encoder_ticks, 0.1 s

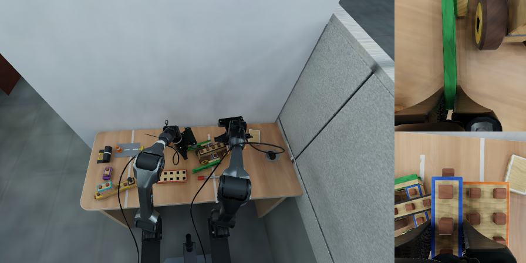R joints -13 90 -73 0 61 -15, 345 -224 158, 30 -3 -95, 6 -100 5, 31. L joints -18 115 -76 -14 49 64, 378 5 21, 7 -23 -97, -95 -32 0, 9. Camera -173 -37 1026, 56 -3 -83, -4 -100 0
1900,3073,1222,2053,2739,1874,31,1838,3356,1182,1887,2610,2779,9

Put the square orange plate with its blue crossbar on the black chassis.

1968,3041,1311,2090,2653,1751,0,1838,3356,1182,1887,2610,2778,0
